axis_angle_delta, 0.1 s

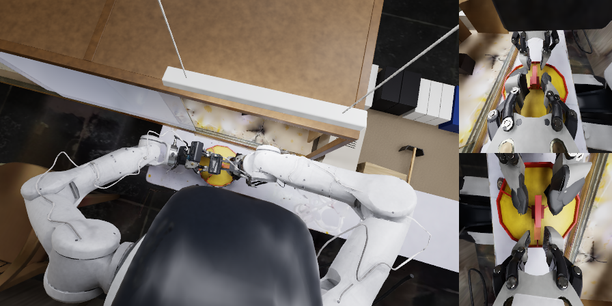R 296 29 66, -5 47 -88, 99 10 0, 26. L 292 81 92, 10 -96 -26, -99 -10 0, 25. Camera 183 0 1027, 17 4 -98, 25 -97 0

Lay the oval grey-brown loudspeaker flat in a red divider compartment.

right position: 0.1 -0.5 0.6; rotation: -0.38 -0.88 -0.27 0.1; gripper: 2.6
left position: -0.1 0.8 0.1; rotation: -0.92 -0.23 0.31 0.1; gripper: 2.6
